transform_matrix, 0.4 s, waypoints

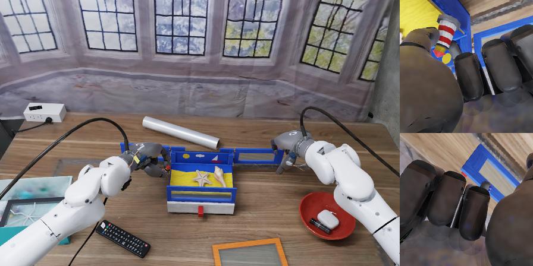R 644 -235 151, 17 -9 -98, -98 2 -17, 55, tips -55 -129 238, -51 -196 238, -17 -140 136, 2 -141 135, 18 -144 125. L 627 110 124, 10 -31 -95, 99 15 5, 15, tips -56 152 225, -56 177 225, -28 144 137, -6 148 132, 11 152 128. Camera -40 31 918, 72 -2 -69, 0 -100 3
right matrix: -0.038 -0.985 0.169 0.644 -0.995 0.022 -0.093 -0.235 0.087 -0.172 -0.981 0.151; gripper: 0.055; thumb: -0.055 -0.129 0.238; index: -0.051 -0.196 0.238; middle: -0.017 -0.140 0.136; ring: 0.002 -0.141 0.135; little: 0.018 -0.144 0.125
left matrix: -0.126 0.987 0.099 0.627 0.938 0.151 -0.311 0.110 -0.321 0.053 -0.945 0.124; gripper: 0.015; thumb: -0.056 0.152 0.225; index: -0.056 0.177 0.225; middle: -0.028 0.144 0.137; ring: -0.006 0.148 0.132; little: 0.011 0.152 0.128

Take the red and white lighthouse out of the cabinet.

right matrix: -0.037 -0.985 0.168 0.644 -0.996 0.022 -0.092 -0.235 0.087 -0.171 -0.981 0.151; gripper: 0.057
left matrix: -0.014 0.998 0.067 0.610 0.995 0.007 0.103 0.171 0.102 0.069 -0.992 0.100; gripper: 0.006
